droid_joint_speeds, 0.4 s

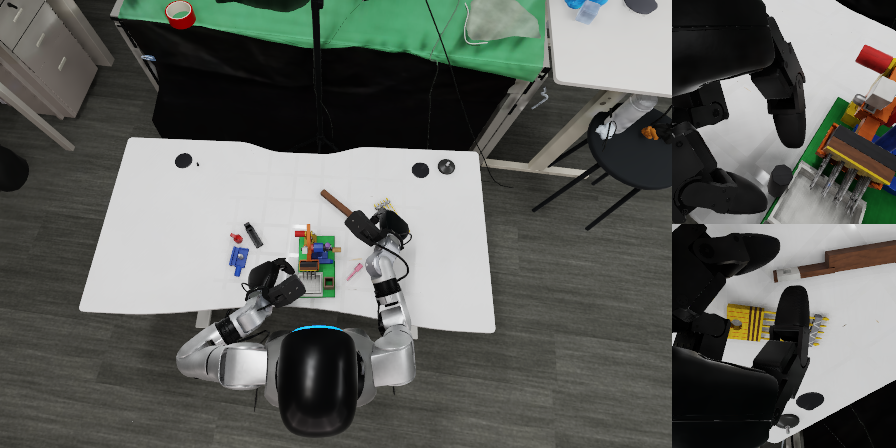R joints -24 -13 12 5 -47 51 17, 362 -134 86, 14 44 -89, 94 -34 -2, 24, tips 4 70 133, 2 102 128, -42 45 65. L joints -5 49 -48 -32 -10 51 32, 220 94 65, 0 -47 -88, -100 -3 1, 38, tips 13 -61 128, 11 -107 133, -36 -43 61. Camera -3 -33 1091, 36 0 -93, -2 -100 0

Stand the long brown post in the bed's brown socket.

[-0.30, 0.39, -0.46, 1.09, 0.22, -0.34, -1.01, 0.79, 0.000, 0.000, 0.000, 0.000, 0.000, 0.000, 0.000, 0.000, 0.000, 0.00, 0.00, 0.00, 0.00, 0.00, 0.00, 0.00, 0.54, 0.000, 0.000, 0.000, 0.000, 0.000, 0.000, 0.000, 0.000, 0.000]
